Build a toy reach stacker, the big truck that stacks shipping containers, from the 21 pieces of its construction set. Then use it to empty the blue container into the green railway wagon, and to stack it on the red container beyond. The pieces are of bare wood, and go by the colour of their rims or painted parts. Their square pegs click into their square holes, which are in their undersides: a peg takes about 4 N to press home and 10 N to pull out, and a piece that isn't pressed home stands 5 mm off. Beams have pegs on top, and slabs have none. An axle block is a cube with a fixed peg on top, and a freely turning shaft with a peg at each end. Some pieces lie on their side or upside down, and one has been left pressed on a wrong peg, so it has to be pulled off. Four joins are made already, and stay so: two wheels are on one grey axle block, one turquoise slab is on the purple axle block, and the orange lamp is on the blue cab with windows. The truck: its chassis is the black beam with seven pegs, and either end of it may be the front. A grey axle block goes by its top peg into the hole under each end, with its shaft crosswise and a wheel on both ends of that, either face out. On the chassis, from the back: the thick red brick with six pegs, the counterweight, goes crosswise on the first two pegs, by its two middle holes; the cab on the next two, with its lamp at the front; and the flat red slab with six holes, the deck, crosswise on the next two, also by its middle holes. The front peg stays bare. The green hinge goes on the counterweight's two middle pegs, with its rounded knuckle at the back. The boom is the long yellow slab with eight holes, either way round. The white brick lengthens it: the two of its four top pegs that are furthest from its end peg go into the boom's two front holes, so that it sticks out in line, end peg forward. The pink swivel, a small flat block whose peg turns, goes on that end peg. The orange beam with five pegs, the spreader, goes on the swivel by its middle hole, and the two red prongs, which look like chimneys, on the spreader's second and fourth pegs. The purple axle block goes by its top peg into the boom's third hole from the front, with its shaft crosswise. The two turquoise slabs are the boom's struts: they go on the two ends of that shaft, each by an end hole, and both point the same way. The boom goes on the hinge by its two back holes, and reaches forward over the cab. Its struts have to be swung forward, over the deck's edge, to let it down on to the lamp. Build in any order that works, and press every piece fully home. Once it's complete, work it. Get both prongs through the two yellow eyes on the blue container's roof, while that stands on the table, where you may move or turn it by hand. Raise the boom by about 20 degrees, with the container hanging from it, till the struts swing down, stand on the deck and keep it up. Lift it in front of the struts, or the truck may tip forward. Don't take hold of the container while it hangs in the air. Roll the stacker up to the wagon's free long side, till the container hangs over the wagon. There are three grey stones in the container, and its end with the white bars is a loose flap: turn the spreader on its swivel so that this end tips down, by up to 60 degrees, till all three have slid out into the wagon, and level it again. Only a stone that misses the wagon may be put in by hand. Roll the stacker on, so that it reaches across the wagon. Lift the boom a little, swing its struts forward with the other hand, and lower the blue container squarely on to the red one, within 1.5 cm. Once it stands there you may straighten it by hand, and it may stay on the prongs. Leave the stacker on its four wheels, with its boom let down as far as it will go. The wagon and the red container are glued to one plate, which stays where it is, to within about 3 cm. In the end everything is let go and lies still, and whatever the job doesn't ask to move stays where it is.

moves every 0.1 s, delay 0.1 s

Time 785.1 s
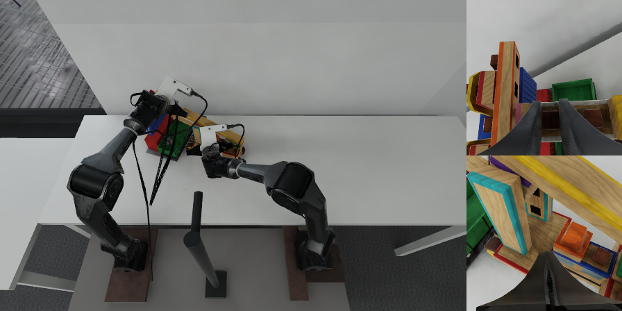C557 R476691389485559579598497521000 L442667412496569572589535471013

R488510517 L497495503
R491515520 L497496502
R489515516 L498496502
R485511511 L499496502
R481507508 L499496502
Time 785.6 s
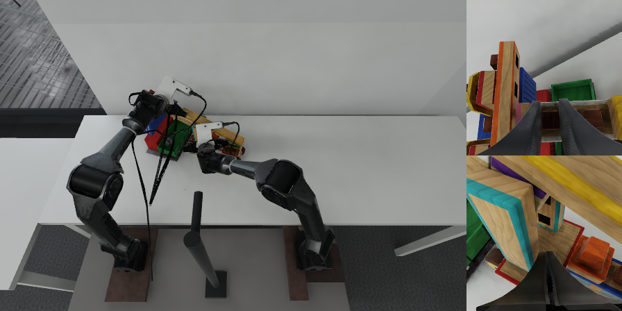C557 R472696396486560579598497520000 L442667412497570572589534470013

R480504507 L499496502
R480502506 L499495502
R481500505 L499496502
R486498502 L499498502
R491497500 L498502502501500498490
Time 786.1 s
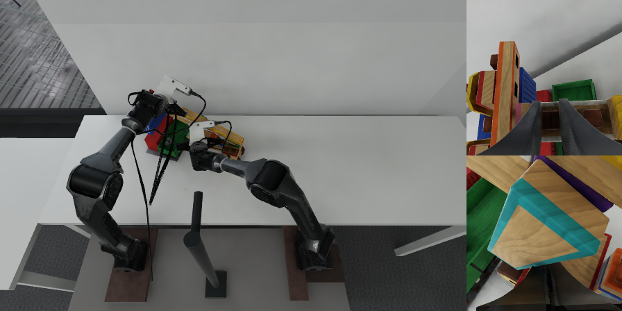C557 R465698399486560578598497520000 L441667413498569572589534470013

R496496499 L498506502500500496490
R497495499 L498510502499501495490
R497496499 L498514501498501494490
R497495499 L498516501498500494490
R497496499 L499516501498500494490
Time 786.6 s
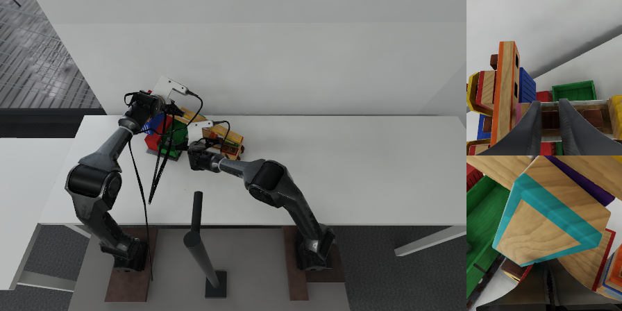C557 R465698399486561578598497520000 L439669413502570572591529470013

R497496499 L500516501498500494490
R497496499 L501515501498500495490
R498496500 L501514501498500495490
R498497500 L502514501497500495490
R499497500 L502515501497500495490
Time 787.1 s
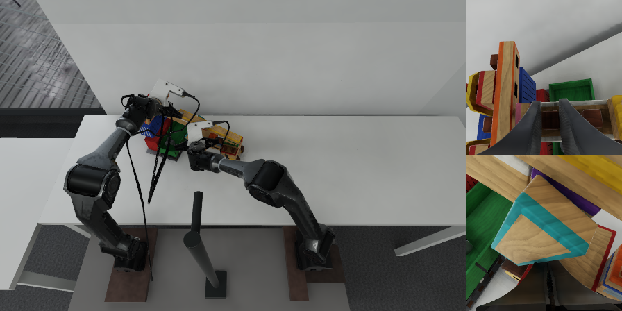C557 R464698399486561578598497520000 L438672414505570571592525469013

R499497500 L502516500497500496490
R500498500 L503518500496499496490
L503518500496499496490
L503519500496499496490
L503519499496500496490
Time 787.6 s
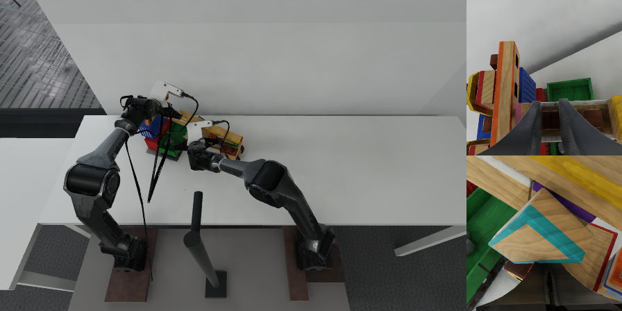C557 R464698399485560578598498521000 L438674414507570571592523469013

L503518499495500497490
L503516499496499498490
L503515498496499498490
L503514498496499498490
L503514498496499498490
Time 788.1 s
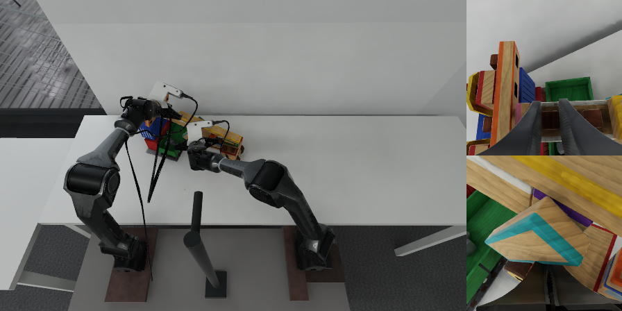C557 R464697399485560578598498521000 L437675414507571570593521469013

L502514498496499498490
L502512498497500498490
L502509498497500499490
L502507498
L501506498
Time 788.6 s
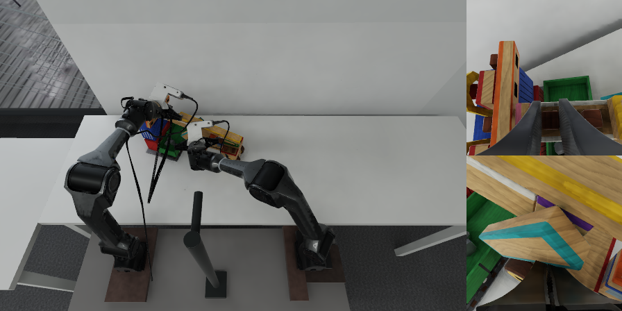C557 R464698399485560578598498521000 L438677414508572569593520469013

L501504498
L501503498
L501503498
L501502498
L501502498
L501502498
L501502498
L501502498
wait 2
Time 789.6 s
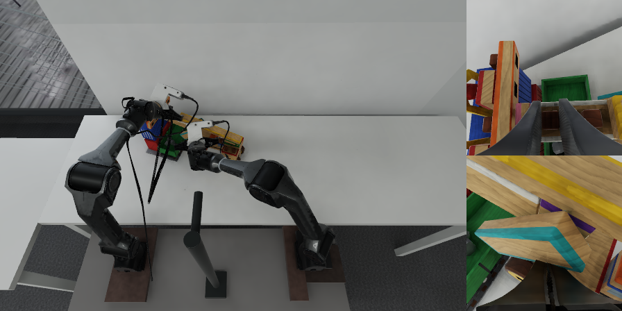C557 R464698399485560578598498521000 L438678414508572569593519469013

hold
hold
R501494493
R503488485501500499500
R506481475
R507478470
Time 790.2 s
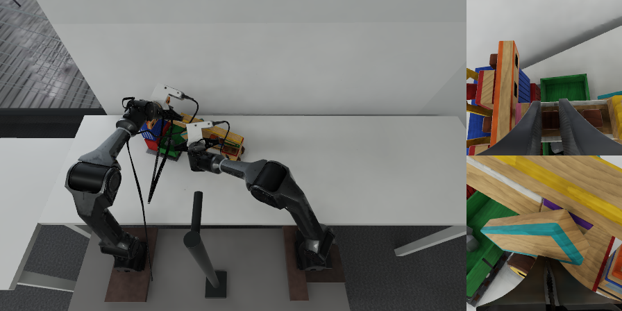C557 R464694395484560578598498522000 L438678414508573568593518469013

R507482474
R506492485 L499500500500501501514
R506503494 L499500500500501501507
R505508498499502498500
R505509500499502498500 L498501501
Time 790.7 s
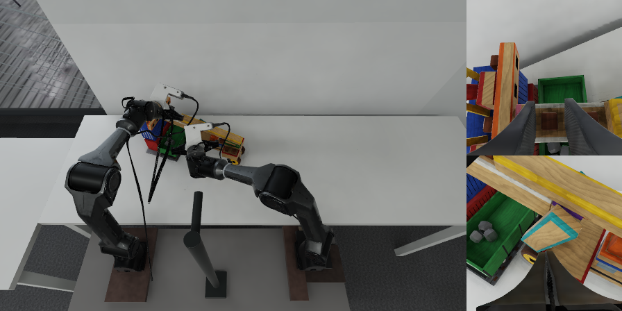C557 R464687388482559579597499523000 L439678413509572568594516470020

R505508500499502498500 L497502501500501503500
R505507500499502497500 L498502501
R504506500 L498502501
R502505500 L498496495
R501505500 L498491490
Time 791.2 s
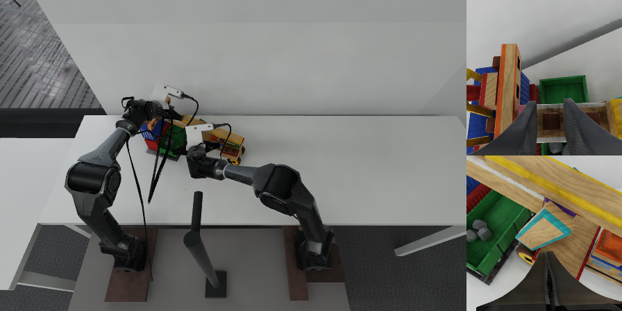C557 R466688388485559579598498521000 L438677413508572569594518470020

R500504500 L499492490
R499503500 L499492489
R499502500 L498495488
L498496488
L498498489
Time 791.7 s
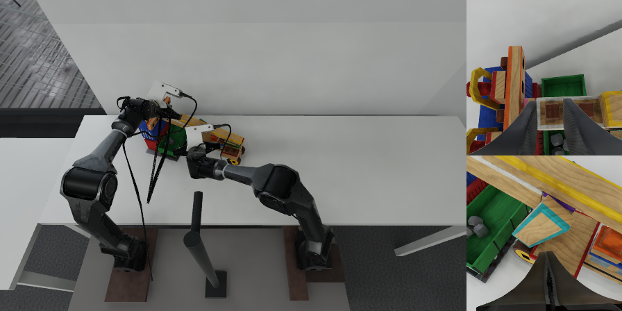C557 R466689388486560579598496521000 L438672410509571570593518470020

R499498501 L499499490
L498500491
L499500491
L499501491
L499503493
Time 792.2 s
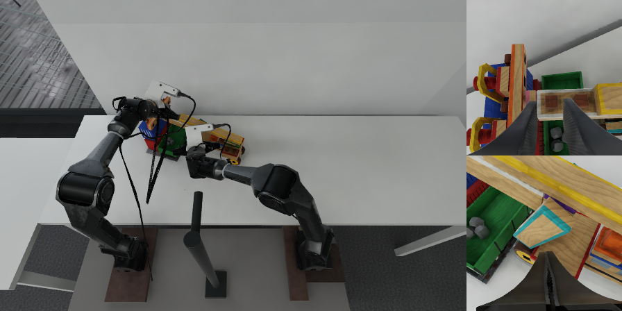C557 R466689388485560579598497521000 L438669407509571570593519470020

L499505495
L499507497
L500507498
L500507498
L500507498
L499506498
L500504499
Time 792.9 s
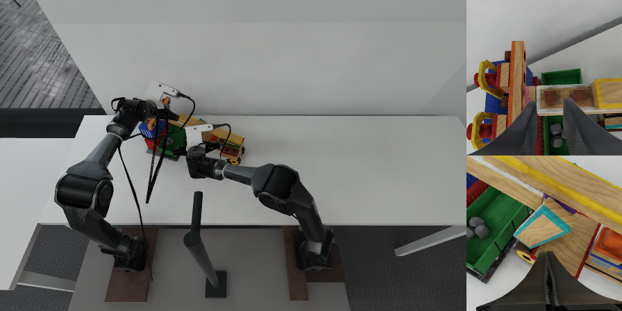C557 R466689388485560579598497521000 L437669406508572569593519469020

L500503500
hold
hold
R503492487500500500540 L499495494500500500534
R505486478500500500540 L498490489500500500534
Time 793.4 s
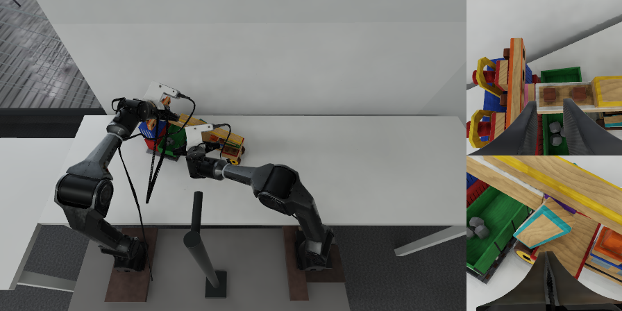C557 R466689388486560579598496520014 L437670406508572569593518470034

R507482473500500500536 L498487486500500500519
R505485480500500501517 L498488489
R506488484500500501516 L499490491500500499507
R506491485500500500511 L499492492500500500507
R507491486500501500505 L499493492
